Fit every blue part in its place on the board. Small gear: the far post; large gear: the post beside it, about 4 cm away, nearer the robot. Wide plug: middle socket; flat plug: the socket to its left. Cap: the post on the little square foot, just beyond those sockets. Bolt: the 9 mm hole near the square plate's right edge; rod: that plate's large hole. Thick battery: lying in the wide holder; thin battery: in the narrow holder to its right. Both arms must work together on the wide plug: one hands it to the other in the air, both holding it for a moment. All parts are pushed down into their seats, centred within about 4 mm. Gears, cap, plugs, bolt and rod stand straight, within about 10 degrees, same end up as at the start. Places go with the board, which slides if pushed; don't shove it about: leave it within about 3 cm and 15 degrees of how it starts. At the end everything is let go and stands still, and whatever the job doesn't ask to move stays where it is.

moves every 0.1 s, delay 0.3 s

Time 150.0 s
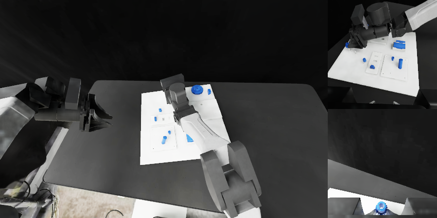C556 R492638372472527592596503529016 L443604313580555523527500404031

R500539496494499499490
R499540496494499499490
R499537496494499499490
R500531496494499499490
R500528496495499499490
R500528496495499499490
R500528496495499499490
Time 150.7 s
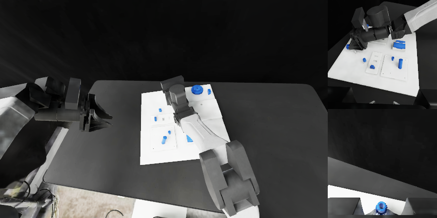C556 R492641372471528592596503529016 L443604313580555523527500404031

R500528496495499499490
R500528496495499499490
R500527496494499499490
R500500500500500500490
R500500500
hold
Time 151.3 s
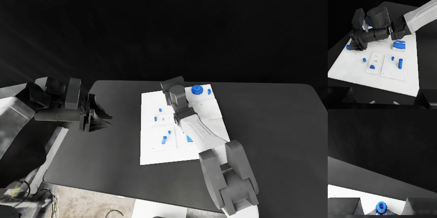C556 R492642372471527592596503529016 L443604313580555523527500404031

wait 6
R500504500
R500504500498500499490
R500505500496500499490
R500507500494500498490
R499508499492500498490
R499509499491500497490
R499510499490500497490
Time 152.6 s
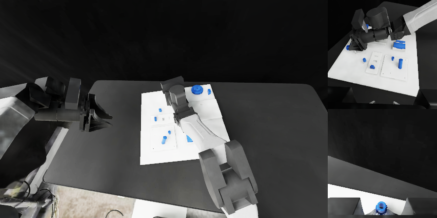C556 R491642372471530591596503529016 L443604313580555523527500404031

R499511499491500497490
R500511499493500498490
R500511498494500499490
R499510498496500499490
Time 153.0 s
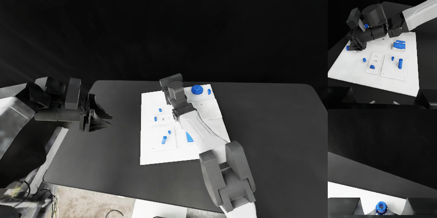C556 R491643372472538588596503529016 L443604313580555523527500404031

R499510498497500499490
R500511499
R500511499
R500500500500500500490
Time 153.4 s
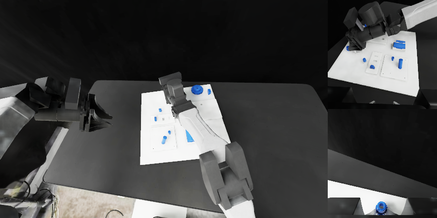C556 R491643372472541587596503529016 L443604313580555523527500404031

hold
hold
hold
hold
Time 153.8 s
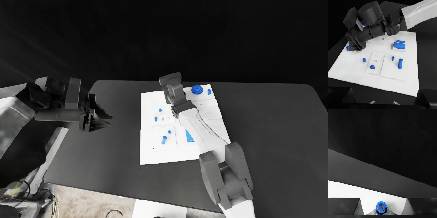C556 R491644372472541587596503529016 L443604313580555523527500404031

hold
hold
hold
hold
hold
hold
hold
hold
R500502500
R500503500
R500503500
R500504500
R500505499499500500490
R499505499
R499506499
R499507499
R499507499
R499508499
R499508499
R499508499
R499508499
R499509499
R500500500
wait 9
R500493500
R500486500
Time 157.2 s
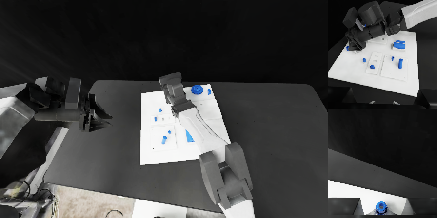C556 R491644372472542586596503529016 L443604313580555523527500404031

R500480499504500501490
R500475499508500503490
R500471498514500505490
R500466497518500506490
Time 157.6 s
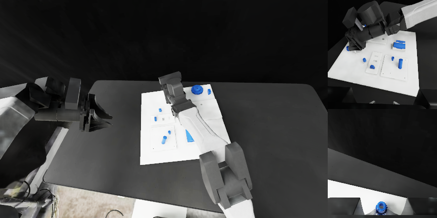C556 R491644372472543586596503529016 L443604313580555523527500404031

R500467498514500505490
R500469499510500504490
R500470499506500502490
R500471498505500502490
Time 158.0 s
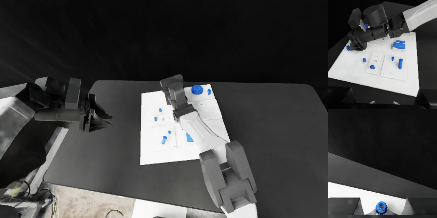C556 R491643372471531591596504529016 L443604313580555523527500404031

R500471498504500502490
R500471498504500502490
R500471498504500502490
R500471498504500502490
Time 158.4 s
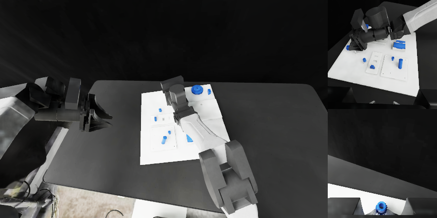C556 R491642372471529591596504529016 L443604313580555523527500404031

R500471498504500502490
R500471498504500502490
R500471498504500502490
R500472499504500502490
R500473499503500501490
R500474500
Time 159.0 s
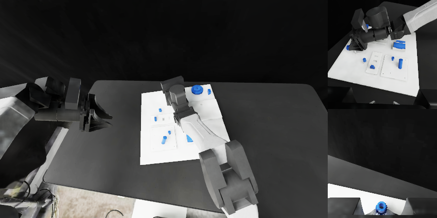C556 R492642372471529591595504530016 L443604313580555523527500404031

R499476500
R499477500
R499477500
R499477500
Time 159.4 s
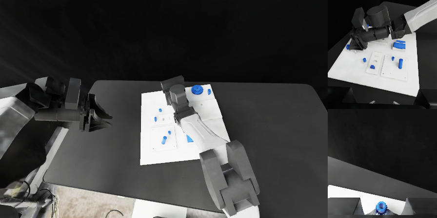C556 R492641371471528591595504530016 L443604313580555523527500404031

R499477500
R499477500
R499477500
R500477500
R499478501503500501490
R499484501
R499492501
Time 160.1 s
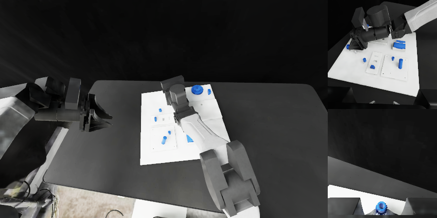C556 R492639371471528591595504530016 L443604313580555523527500404031

R499497501
R500498500
R499497500
R499500500
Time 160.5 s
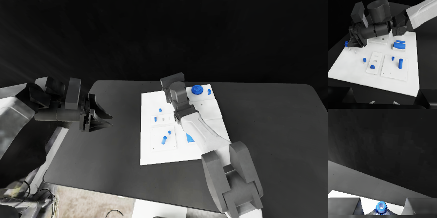C556 R492636371470527592595504530016 L443604313580555523527500404031

R499503500499500500490
R499506499
R499508499
R499511499498499500490
R499511499
R499513499
R499516499498500499490
R500519499497500499490
R500522498497500499490
R500525498496500499490
R500528498496500499490
R500527498496500499490
R500530498495500499490
R500533498495500498490
R500533498495500498490
R500535497495500498490
R500538497494500498490
R500541497494500498490
R500544497493500498490
R500543497494500498490
R500500500500500500490
R500500500
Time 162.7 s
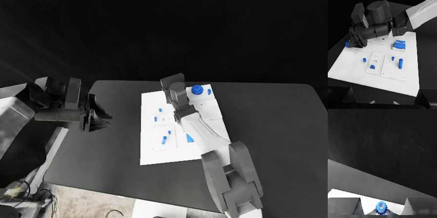C556 R491638371470528591595504530016 L443604313580555523527500404031

hold
hold
R500498501
R499497501
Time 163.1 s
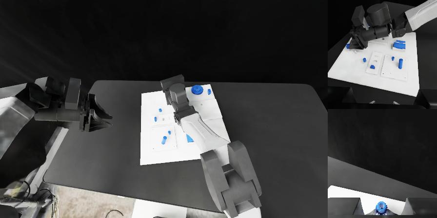C556 R492640371470529591595504530016 L443604313580555523527500404031

R499496501
R499496502
R499496502
R499496502
R499496503
R498497504
R497499505
R496500507
R496502508
R495504508
R496512506
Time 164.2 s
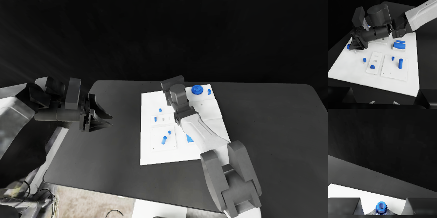C556 R492640370470529591595504530016 L443604313580555523527500404031

R497521504
R498525503497500499490
R497527502497500499490
R498529502496500499490
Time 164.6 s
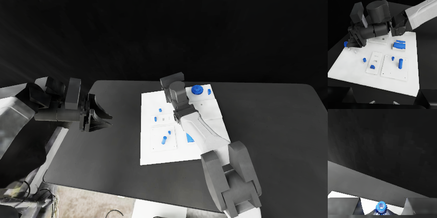C556 R491636372470526592595504530016 L443604313580555523527500404031

R498530502495500498490
R499533500494500498490
R499535498492500497490
R500537496490500497490
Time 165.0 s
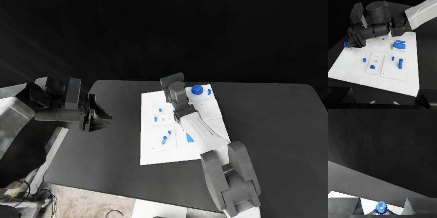C556 R491637373470526592595504530016 L443604313580555523527500404031

R500539495489500496490
R500539496489500496490
R500540496489500496490
R500539498490500496490
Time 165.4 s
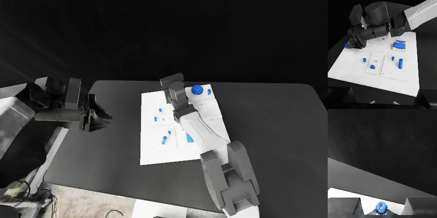C556 R491639372470531590595504530016 L443604313580555523527500404031

R500538499491500497490
R499536499492500497490
R499535498493500498490
R499534498495500498490
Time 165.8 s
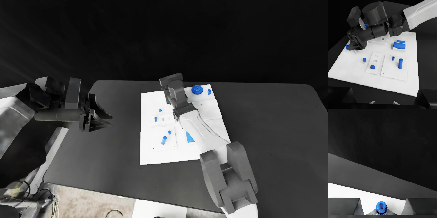C556 R491642372471536589595504529016 L443604313580555523527500404031

R499533498495500498490
R500500500500500500490
hold
hold
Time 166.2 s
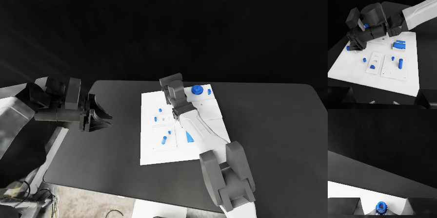C556 R491643372471538588596504529016 L443604313580555523527500404031

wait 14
R500503500
R500503500
R500503500
R500503500
R500510500
R500511500
R500513500498500499490
R499514500
R499515500497500499490
R499517500496500498490
R499519500495500498490
R499522500495500498490
R499523500495500498490
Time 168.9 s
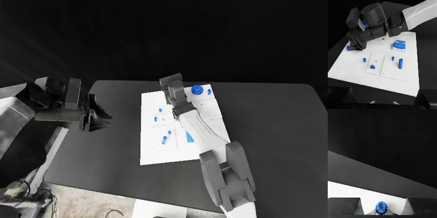C556 R491643372472538588596504529016 L443604313580555523527500404031

R499523500496500498490
R500523500497500499490
R500523500497500499490
R500524500
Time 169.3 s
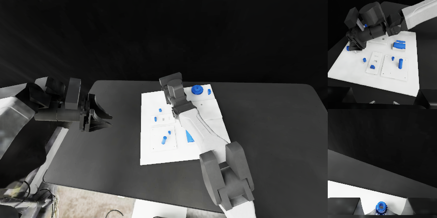C556 R491643372472541587596504529016 L443604313580555523527500404031

R499524500
R500500500500500500490
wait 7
R500492500
R500483500
R499475498508500503490
R498469497516500505490
R498469498516500505490
R498470501512501504490
R499472503507501502490
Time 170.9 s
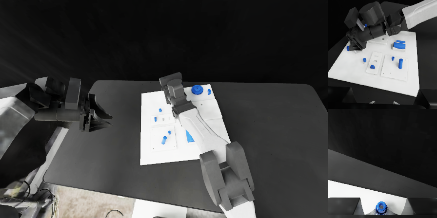C556 R492643371471537588595504529016 L443604313580555523527500404031

R499472503506501502490
R499472503505501502490
R499473503505501502490
R499473503505501502490
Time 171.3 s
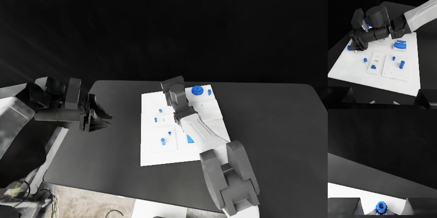C556 R492643371471532590595504530016 L443604313580555523527500404031

R499473503505501502490
R498473503505500502490
R498473503505500502490
R498475503505500502490
R499479502504501501490
R499482502504501501490
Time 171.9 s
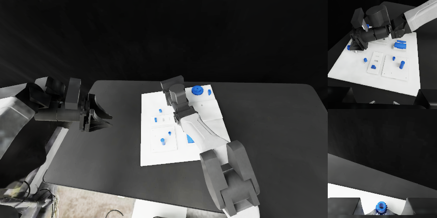C556 R492641371471531590595504530016 L443604313580555523527500404031

R499483502504501501490
R499483502504500501490
R498483502504500501490
R498483502504500501490
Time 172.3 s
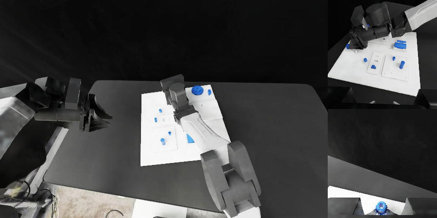C556 R492640371471530591595504530016 L443604313580555523527500404031

R499484502504500501490
R499484502504500501490
R499484502503500501490
R499484502503501501490
R499484502503501501490
R499484502503501501490
R499484501503500501490
R499484501503500501490
R499485501503500501490
R499488501
R499491501
R499492501
R499492501
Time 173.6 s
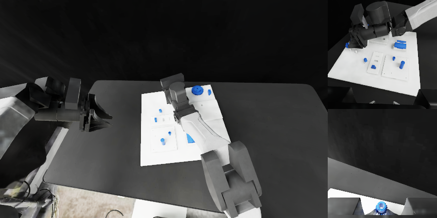C556 R492638371470529591595504530016 L443604313580555523527500404031

R500493500502494499490
R501495500502487498490
R501497499503481497490
R504498500503478495490
R507500500503476495490
R505502500502475494490
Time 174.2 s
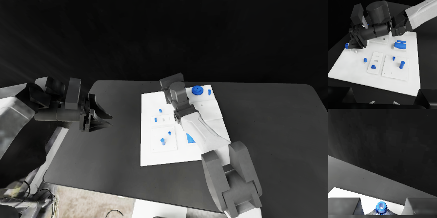C556 R490638370463529588593504538016 L443604313580555523527500404031

R500503499502481495490
R496509498500487496490
R495522495497492497490
R496525495496494497490
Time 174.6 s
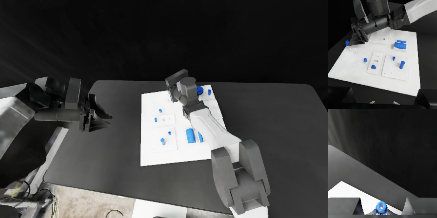C556 R494632372448525581584499554016 L443604313580555523527500404031

R497524497496496498490
R498523498496497498490
R499523499496498498490
R499523499497498498490
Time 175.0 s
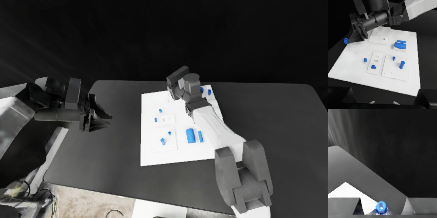C556 R493632371444526579581498559016 L443604313580555523527500404031

R499522500497498498490
R499522500497498498490
R500522500497498498490
R500522500497498498490
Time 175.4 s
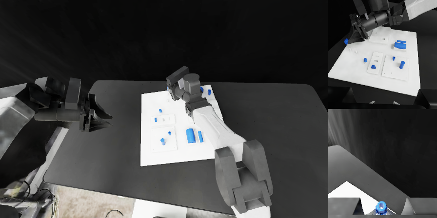C556 R493633370443526578581498559016 L443604313580555523527500404031

R500522500497499498490
R499522500497499498490
R499522500497499498490
R500522500497499498490
R500522500497499498490
R500522500497499498490
R500522500497499498490
R500522500497499498490
R500521500497499498490
R500518499497499498490
R500511499
R500502500
R499498501
R499498501
